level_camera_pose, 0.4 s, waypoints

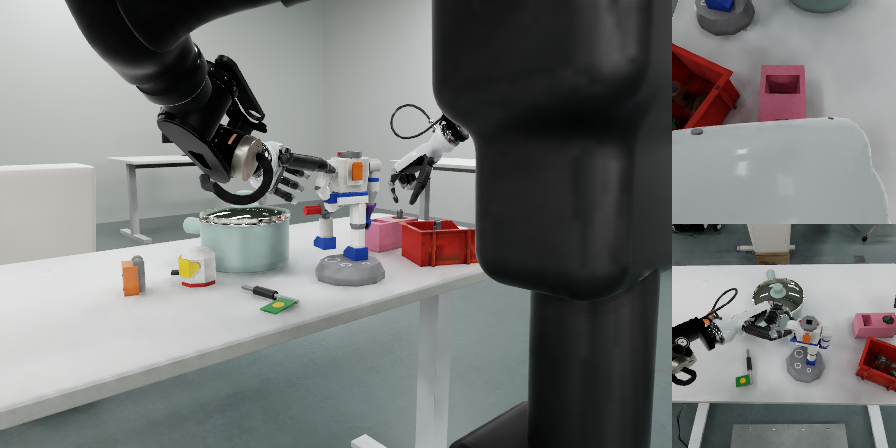R 151 159 1166, -48 76 -44, -67 0 74, 35, tips -68 129 181, -66 179 195, -65 125 142, -84 131 131, -103 137 119. L -14 64 865, 88 -2 47, -47 1 88, 26, tips 38 113 195, 42 173 210, 45 124 155, 66 127 146, 87 134 139. Camera 254, 0 18 98, 100 0 0
R538540542452576456433500574035t500500500i500500500m500500500r500500500l500500500 L497516466588498547453501588026t500500500i500500500m500500500r500500500l500500500

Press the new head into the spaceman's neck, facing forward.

R535546539452577457433500575033t500499500 L497516466588498547453501588000i500499500
